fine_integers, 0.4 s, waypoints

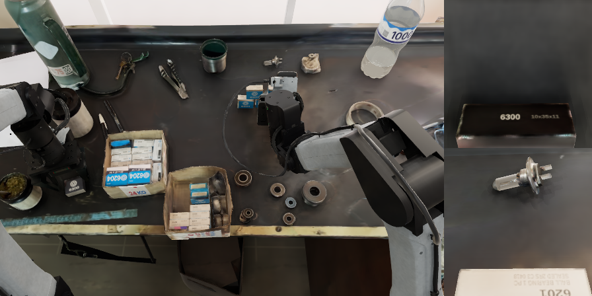R 519 -111 58, 94 -1 -34, -1 -100 0, 48. L 290 379 30, -21 -7 -98, 34 -94 -1, 67. Camera -3 0 708, 49 3 -87, 2 -100 -3
51905,-11065,5766,25694,-92,17966,4807,28987,37859,2997,30434,5409,-3390,6660

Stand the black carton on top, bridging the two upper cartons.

52239,-10848,10651,25378,-427,18915,4775,28600,37728,1964,30234,5367,-3891,6674
